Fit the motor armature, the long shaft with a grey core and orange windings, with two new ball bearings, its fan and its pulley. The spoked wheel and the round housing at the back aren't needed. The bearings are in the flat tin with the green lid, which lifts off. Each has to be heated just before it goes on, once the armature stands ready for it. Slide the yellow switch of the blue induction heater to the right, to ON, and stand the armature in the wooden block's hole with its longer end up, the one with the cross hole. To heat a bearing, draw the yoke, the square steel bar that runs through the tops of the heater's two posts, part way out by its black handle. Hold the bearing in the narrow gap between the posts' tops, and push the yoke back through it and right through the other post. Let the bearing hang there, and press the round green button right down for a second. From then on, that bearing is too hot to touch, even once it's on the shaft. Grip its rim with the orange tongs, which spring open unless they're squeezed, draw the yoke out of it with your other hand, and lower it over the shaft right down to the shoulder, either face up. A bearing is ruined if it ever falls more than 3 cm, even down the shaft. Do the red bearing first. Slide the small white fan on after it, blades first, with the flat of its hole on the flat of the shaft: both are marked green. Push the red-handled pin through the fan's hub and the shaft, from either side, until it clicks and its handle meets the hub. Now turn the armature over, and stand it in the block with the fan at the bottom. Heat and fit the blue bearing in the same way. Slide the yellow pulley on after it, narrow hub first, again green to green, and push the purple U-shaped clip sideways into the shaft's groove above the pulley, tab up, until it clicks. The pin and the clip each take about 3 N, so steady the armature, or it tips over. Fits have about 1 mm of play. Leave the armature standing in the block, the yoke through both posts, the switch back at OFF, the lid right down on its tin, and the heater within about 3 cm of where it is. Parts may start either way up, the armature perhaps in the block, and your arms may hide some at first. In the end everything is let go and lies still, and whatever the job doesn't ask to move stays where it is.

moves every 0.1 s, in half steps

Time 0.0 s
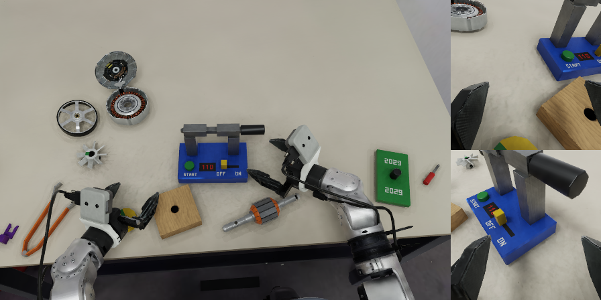C561 R516661333420527554558509581083e561646263 L459661316538530587592481466083e454647231

R509494498502506501500
R518486494504512499500
R527474491506522500460
R528464489506530500460
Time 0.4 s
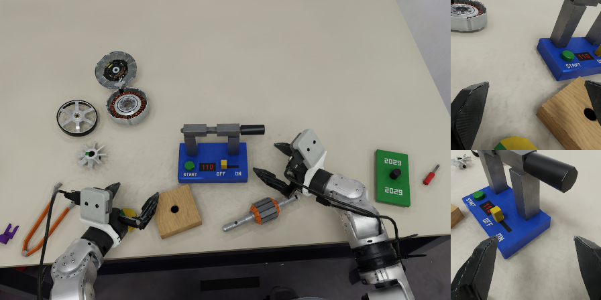C561 R519659332426527561565507576060e562648259 L459661316538530587592481466083e454647231

R511466488499532502460
R490472489493528502475
R455492490484524498488
R431512488478524490500
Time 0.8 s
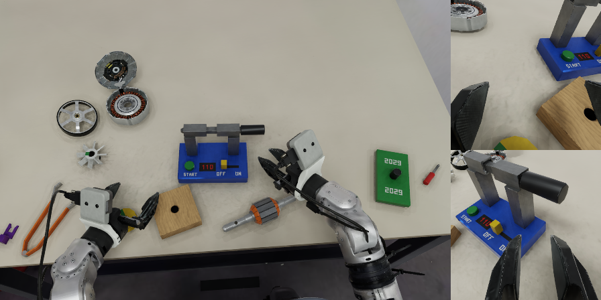C561 R516655331437530572577511563027e558650256 L459661316538530587592481466083e454647231

R410528487480522480500
R408534489487522470500
R430532492493516469500
R450524493498512475500
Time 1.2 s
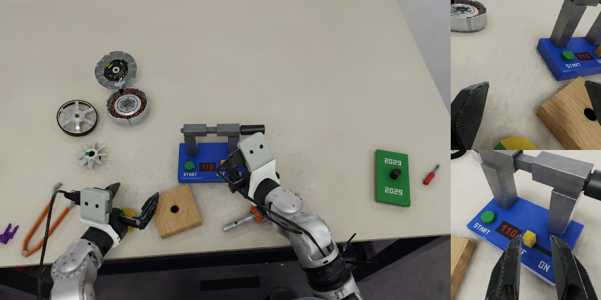C561 R502659330451542576585504553027e545652258 L459661316538530587592481466083e454647231

R478518496498506483500
R486508496500502492500
R493502496
R495502497
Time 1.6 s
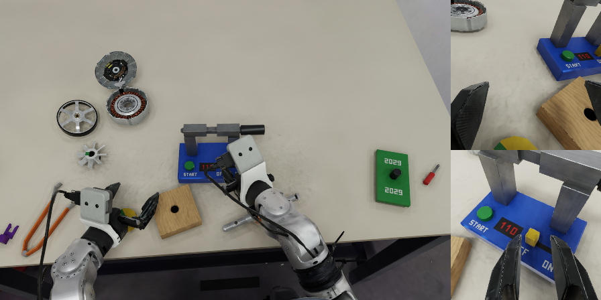C561 R501661329455545577586500551027e543651259 L459661316538530587592481466083e454647231

R495500497
R495500497
R497500497
hold
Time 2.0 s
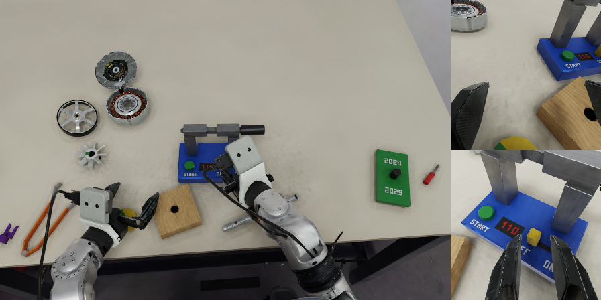C561 R500661329455545577586499551027e543651259 L459661316538530587592481466083e454647231

hold
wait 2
R497510505
R493518513498500501500
R489530520
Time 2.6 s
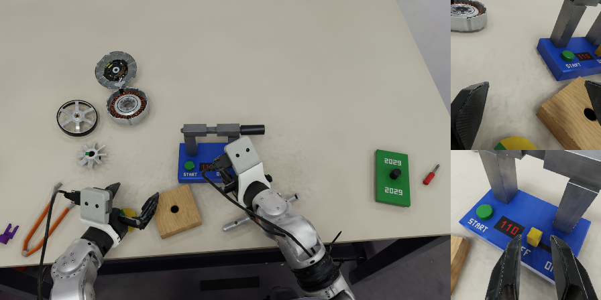C561 R500663330455546577586500551027e543651259 L459661316538530587592481466083e454647231

R487534526
R503524519
R519514513
R531500508
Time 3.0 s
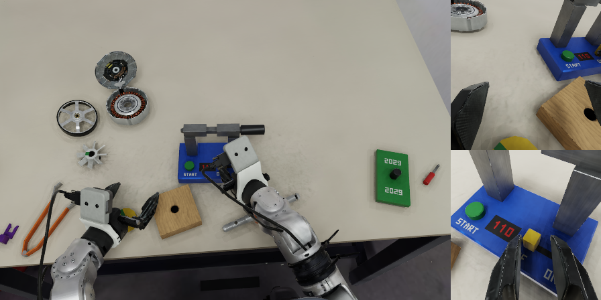C561 R500667332454546576586500551027e543651260 L459661316538530587592481466083e454647231

R538500506
R540498504
R540498504
R526498503
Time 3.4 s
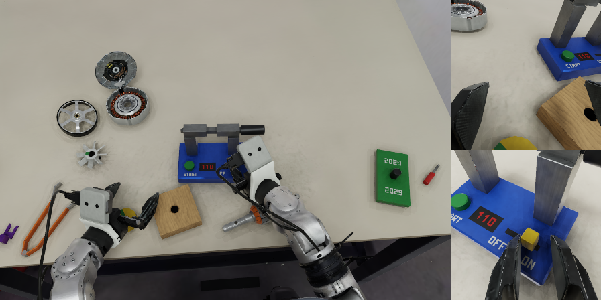C561 R505667333454546576585500552027e547651259 L459661316538530587592481466083e454647231

R515498504
R509498504
R507498504
R497498503
R487496503
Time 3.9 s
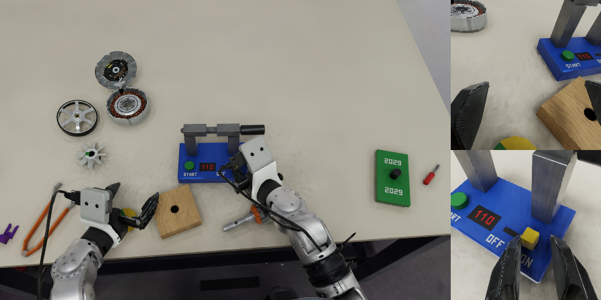C561 R506667333454545576586501551027e547651259 L459661316538530587592481466083e454647231

R491484494 L511498497497504503478
R496474483 L524498494496506509478
R513460481502502501509 L553494487489518520486
R527458484499506502509 L575494482484526529500
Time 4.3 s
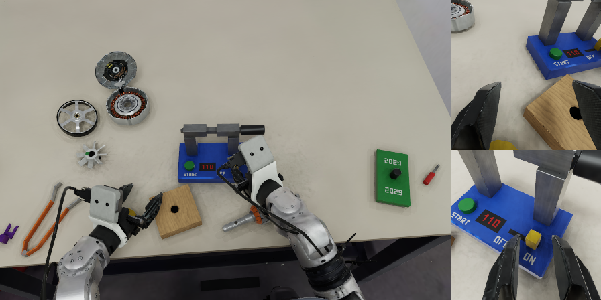C561 R506662331456545577587500550032e547652258 L465660314542536583591485461061e453646232

R556462498497516505506 L605496478475540541500
R578466510496524507500 L626496477471550548500
R618474516496534509500 L633506474468556552500
R645478515496542509500 L634518471464558551500
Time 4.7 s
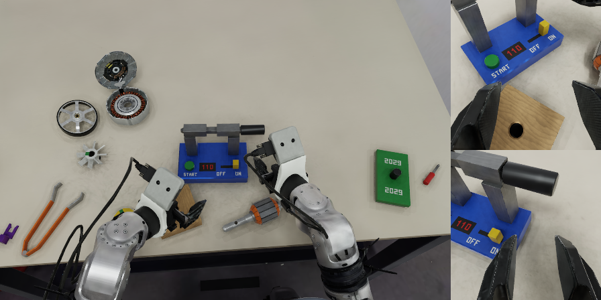C561 R522657332467545583594504535035e549652257 L488657312553558562576500435061e452640244

R663486507498546508500 L633528473462558550500
R665492501500546506500 L635534475462558550500
R665502491503544503500 L613542478464546544500
R665506485506542500500 L591542482470536538500
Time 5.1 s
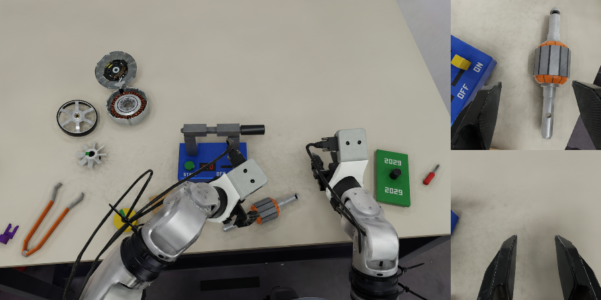C561 R550657332490546589600506508035e555652253 L513659308551581530547503412061e462630264

R663510476511540497500 L556534490479520524500
R662514472512540493500 L536524497486512515500
R642516471512534493500 L514512502492504506500
R623516472511528490500 L505502505
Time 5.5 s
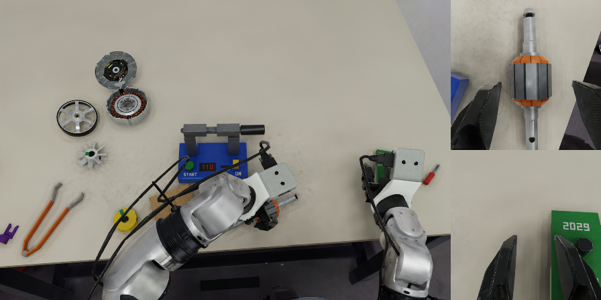C561 R576660327511541591599503487035e559652244 L519664306546587519539499408061e470625268

R587512477508520492500 L498498506
R562510483506514493500 L498494506
R533504492503506495500 L498494508
R518504494 L498494506
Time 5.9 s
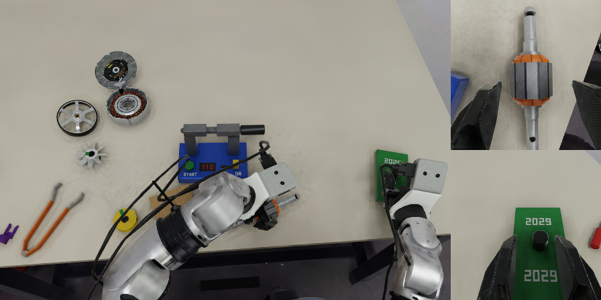C561 R584662325518537591598501480035e560652242 L519664306545587518539499408061e470625269

R509502496 L499496504
R509502496 L501496504
R509502496
R509502496
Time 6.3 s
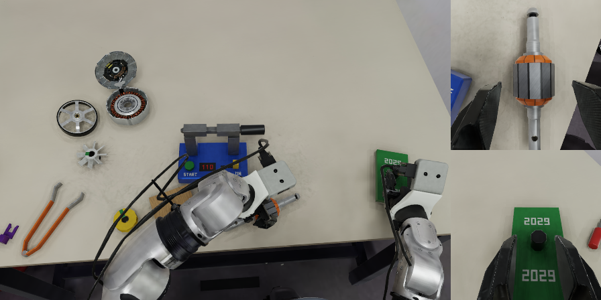C561 R585662324519537591598500480035e560652241 L519663307545587519540499408061e470625269

R507500498
hold
hold
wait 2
R501506504 L504512501
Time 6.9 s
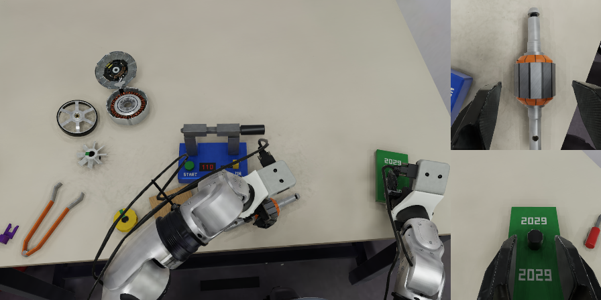C561 R586662324519537591598500479035e561652241 L519663307545587519540499408061e470625269

R502514509 L506524502
R502524517 L510544503
R500530525 L509558504
R500528525 L509556504
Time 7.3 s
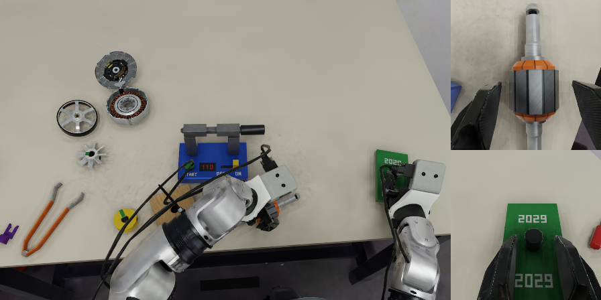C561 R587667327520537591598500479035e560652243 L521670307546587519540498408061e472628267

R499524520 L505548503
R496512514 L502528501
R496504507 L501516498
R495498505502498501465 L499508498500502500460
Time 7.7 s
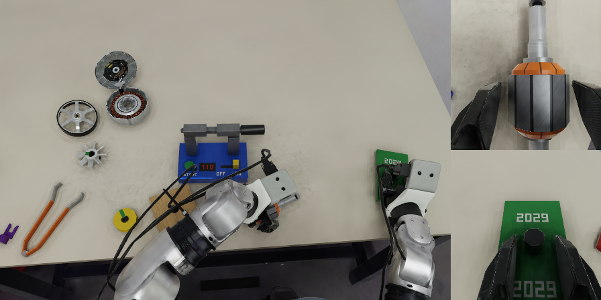C561 R587669328520537591598499479028e560652244 L521674308546587519540499408054e473629267

R495498505501498502465 L501506496500502500460
R495498505501498502478 L502506494500502500460
R497498503499500502484 L499506496499500502460
R498498501500500500484 L499506496499500502460
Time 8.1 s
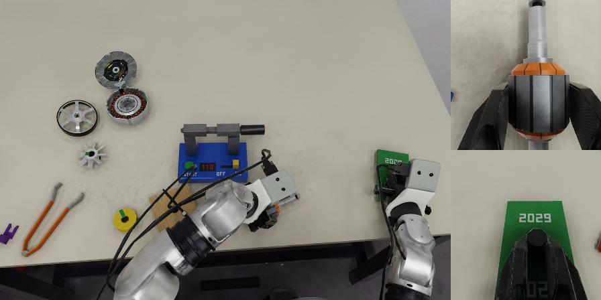C561 R587669328519537591598500479016e560652245 L522674308546586520539500408044e473629267

R498498501500500500484 L499506496498500501460
L499506496
L499506496
L499506496
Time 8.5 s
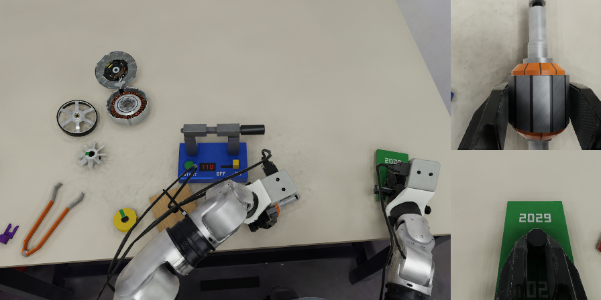C561 R587669328519538591598500479016e560652245 L522674308546586520539500408044e473629267

L499506496
L499506496
L499506496
L499506496
L499506496
L499506496
L499506496
L499506496
L499506496
L499506496
L499506496
L499506496
R500490500 L499494496
R500478500 L499482496
R501468498 L499470496
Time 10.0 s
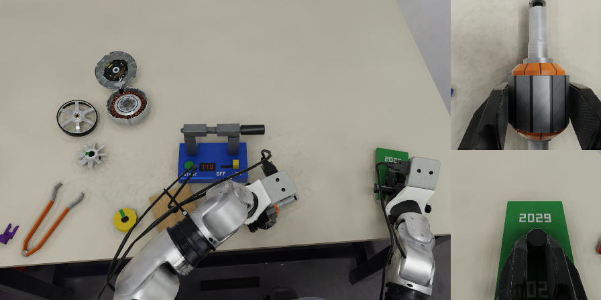C561 R586667329519537591598499480016e560652245 L521674308544588519540500408044e473629267

R502460499 L502456501
R494448490502504507490 L505448503505502497490
R486440484505506512490 L506448502507504498490
R468432479504508516490 L500460500517512505490
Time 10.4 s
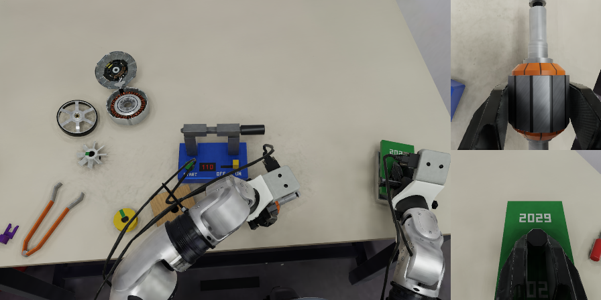C561 R584657327519536591597504478016e560652246 L521667307544588520539502408044e472627268

R457430481504508517490 L493468502526518511490
R444444492498508508490 L485476502541534519490
R439460503493508496490 L480476507554544524490
R433488520486506482490 L475474510559554528490
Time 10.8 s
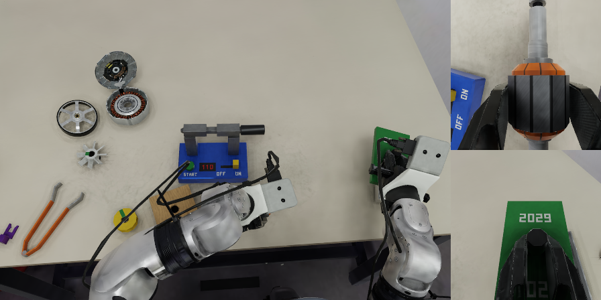C561 R575646328523535591596507473016e555652252 L516665307538587531519525405044e465625268

R428508529482504473490 L482472508559560528490
R434536539483500471490 L481470510558562530490
R438556546485496471490 L482472508557564529490
R451572545492494482490 L481470510557564529490
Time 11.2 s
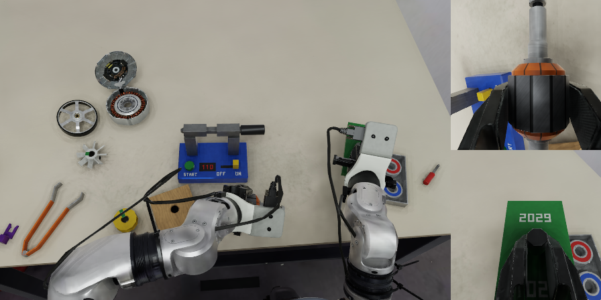C561 R564652334528538588596490473016e551652256 L510663308535582545480553418044e455619266

R462576544498494491490 L479470511555564529490
R473578534504496509490 L479466511555566527490
R485576527507498520490 L477466510555566527490
R490564516505498520490 L477464509555566527490
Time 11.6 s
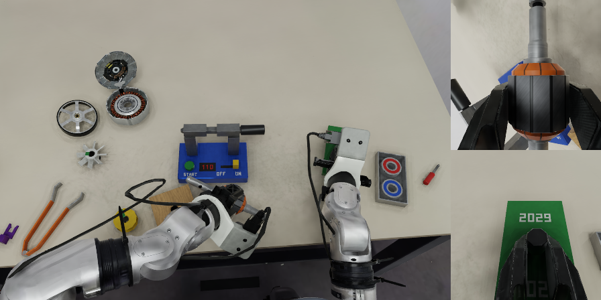C561 R560664340525537589597495475016e548653254 L504659309541574554444567451044e446611262

R496552509505498514490 L477462509553568526490
R495542503 L473460508553568526490
R496540501 L469462508553568526490
R496526499 L467462508552566524490
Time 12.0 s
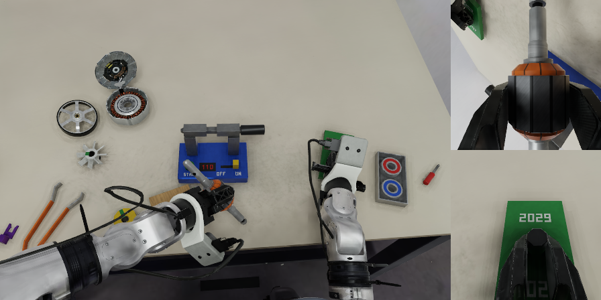C561 R560670341523536590597500475016e548653254 L499654309554564555424565499044e441605257

R496516499 L463462507552566522490
R496508499 L459462508553566520490
R496506499 L455462507553566518490
R496506499498500499520 L455464507553566518490
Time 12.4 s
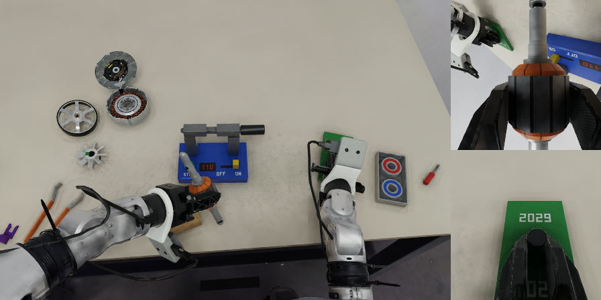C561 R560671341523537590597500475017e548653253 L493650308569555547428551547044e438601254

R496506499498500499520 L451466506556564516490
R496504499498500499517 L449474507558562517490
R496502499 L446478509560562517490
L448490509555558520490
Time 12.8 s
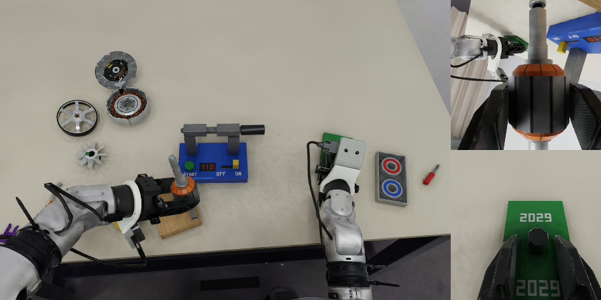C561 R560672340523537590597500475035e548653253 L485649307581550532450526583044e438603253

L450496510553556520490
R498496491 L458500512541542517490
R496492483 L465500514532530512490
R492486467 L477498517521514507490
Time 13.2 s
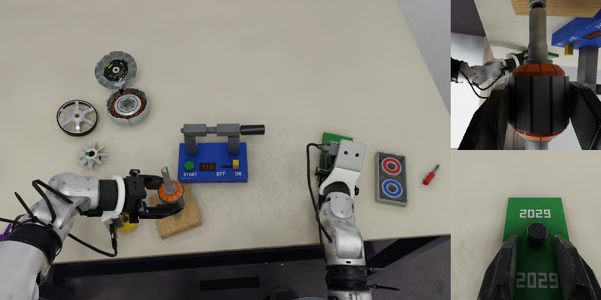C561 R559671338523538590597500475035e547653251 L480652307583552520473506596044e441607257

R488482458 L485502517516506502490e512502516
R487482462 L490494516513498499490e510492511
R489482472 L490490514509496498490
R493488486 L488488513504494499490
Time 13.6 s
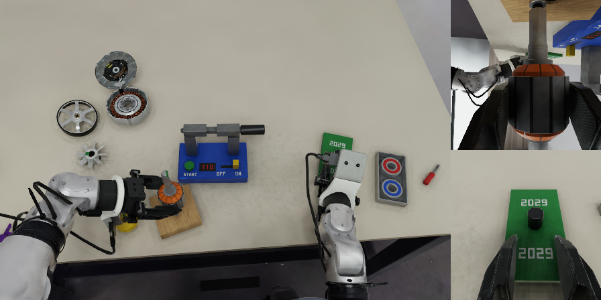C561 R558669332523537590597500475035e547654246 L480653307584551519477503597044e442608258

R496496493 L490488514504494499490
R499500496 L490488516504494501490
R501502496 L490488516504494501490
L493488513504494499490
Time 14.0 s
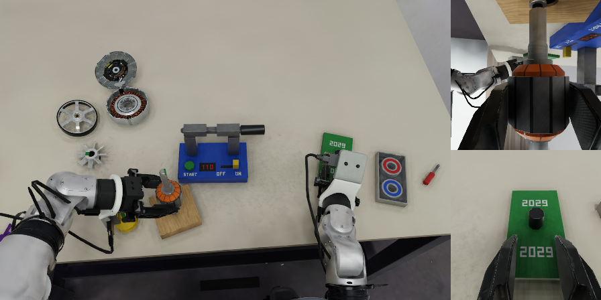C561 R557668332523537590597500475035e546654246 L478653308583552520475503597044e442607259

L497488510505496497490
L500490506
L503492503
L503494503
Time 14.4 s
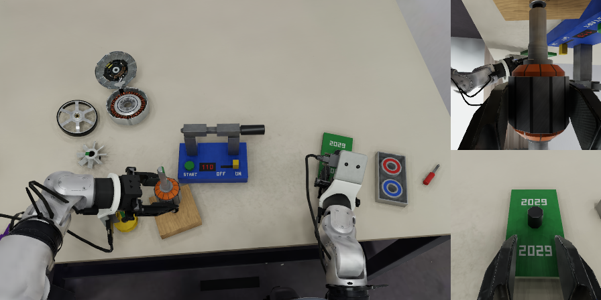C561 R557668332523537590597500475035e546654245 L478652308583551522474502597044e442607258

hold
hold
hold
hold
R506494508497500503514 L500504500502500501490
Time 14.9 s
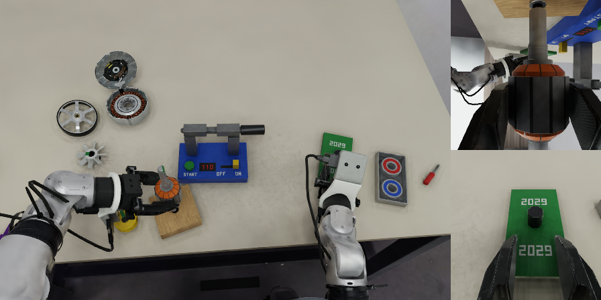C561 R557668332523537590597500475038e547654246 L478652309584550522474501597044e442607258

R514488516496502507514 L502506501504500499490
R536472536490506516508 L502510501
R555460549486512523500 L501516498
R564464548478518527500 L498518499
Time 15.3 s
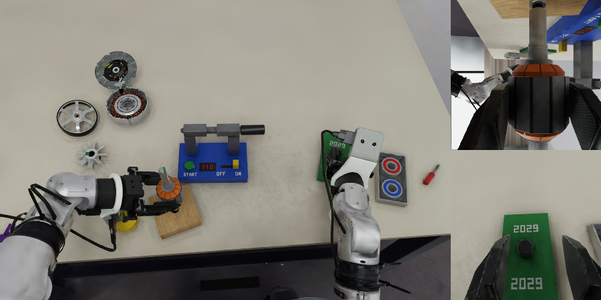C561 R563661339524542587596506471048e548652256 L479653309584549523474499597044e442609259

R562482533474524530500 L496520499
R552500514470534529500 L496526499
R541510500468540529500 L496530499
R533524486461550529500 L496530499
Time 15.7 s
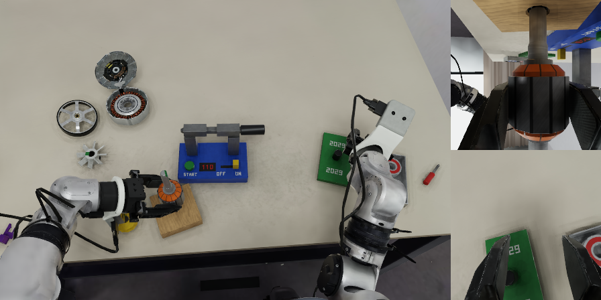C561 R572659343532560573585515450048e546644271 L479657309584549523474499596044e443611259

R524534479455554530500 L496528499
R536540474450552526500 L497518497
R548540475446546525500 L497510497
R560538468453536521500 L497506497
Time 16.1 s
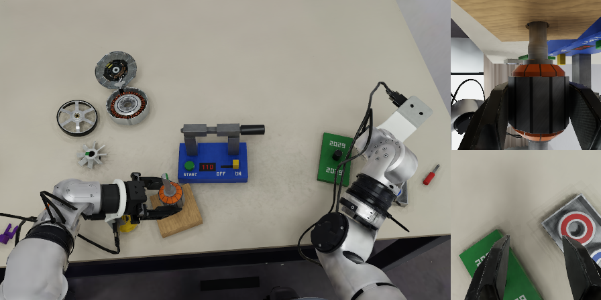C561 R580664339539581543563509423048e544634282 L479659309584549523474498597044e444613260

R559536464460532519500 L497508497e505496505
R542528467472522511500 L497506497e505496505
R526516480483514508500 L495508497
R508506494493504504500 L495506497
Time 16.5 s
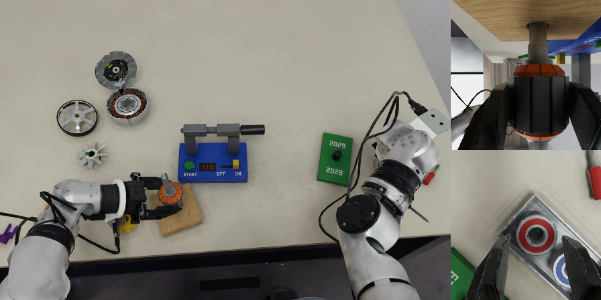C561 R588669333538590523552500414048e550627285 L479659310584549524474498596044e445613260

R504496501 L497506497
R498492508 L497506497
R497490510 L497506497
R497490510 L499506498
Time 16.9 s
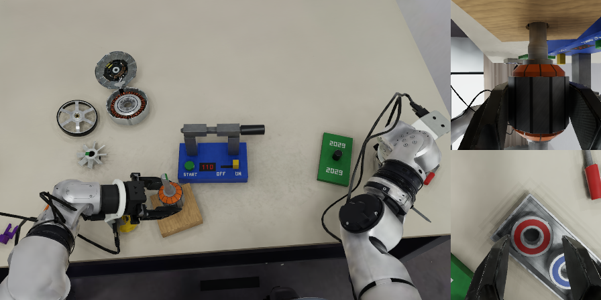C561 R588670332538590521551499414048e551627286 L479659309584549524474498597044e445613260

R497488510 L499506498
R498490508 L499506498
R499494504 L499506498
L499504498
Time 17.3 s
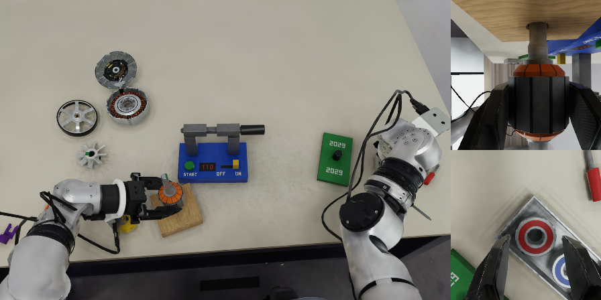C561 R588669333538590522552500414048e551626286 L479659309584549524474498597044e445613260

L499504498
L499504498
hold
R502506501502502501500 L499502498500500500517
R502514499 L499502498500500500517
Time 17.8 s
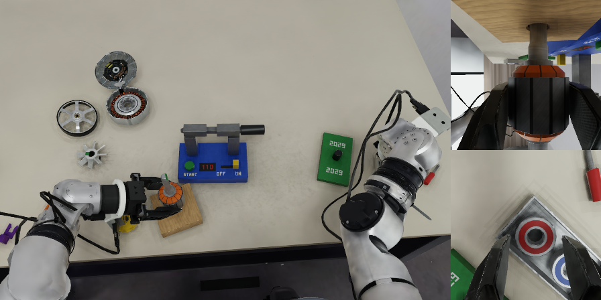C561 R588669333538590522551500414048e551627286 L478660309583550523474500596051e445613260

R502520499 L501500498500500500516
R499524496 L507490506
R499524496 L507488506
R499524496 L505490505
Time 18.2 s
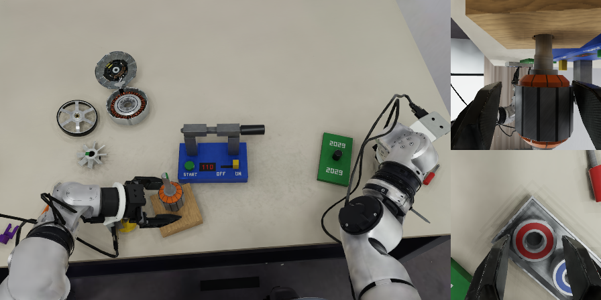C561 R588672333538590523551500414048e551628285 L478660308583550523474500597060e445613260

R500518494498502499493 L495488503
R500510492498502499493 L486486498
R503506490498500501495 L470478494
R507506487 L460472494
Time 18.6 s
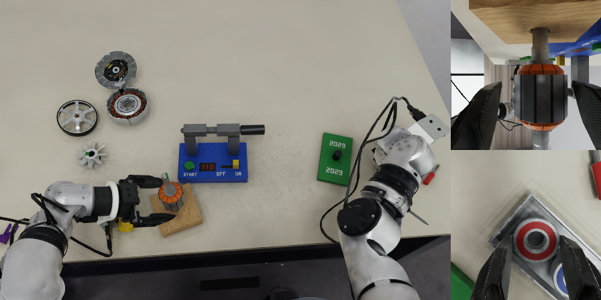C561 R588673332538590522551500414042e551629285 L475658308583550523474499597060e444612259

R507506489 L464474495
R506506493 L472478497
R501510496 L484486498
R501516496 L492492500
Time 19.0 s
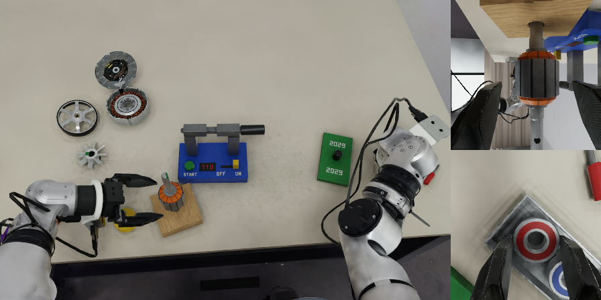C561 R589673332539590522551500414042e551629285 L471655307584550523474499597060e442611258

R501516496 L498496501
R499514496 L499496502
R500512494498500501460 L499496502
R500512494498500501460
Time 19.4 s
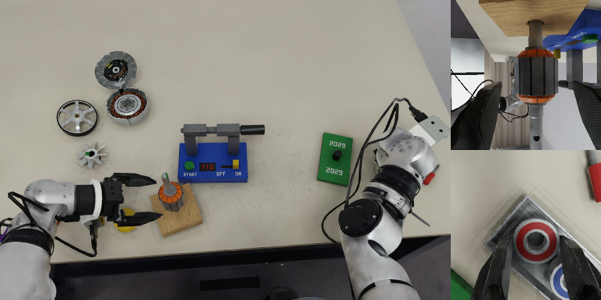C561 R589673332539589523550500414042e551629284 L471655307584550523474499597060e442611258

R500512494498500501460
R500512494
R498512493
R498510493
R498510493
R498510493
R498510493
R498510493
R498510493
R498510493
R498510493
R498510493
R498510493
R498510493
R498510493
R498510493
R498510493
R498510493
R498498493 L493498496497498497500
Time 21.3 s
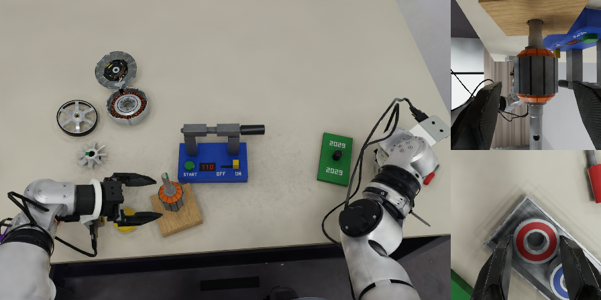C561 R589673332539589523550500414042e551629284 L470654307584549523474499596060e442611258

R498486493 L486496492491494494500
R497472495 L475492483481486487500
R498458499 L467490477470480480500
R500452508507498498490 L472488464459470467500
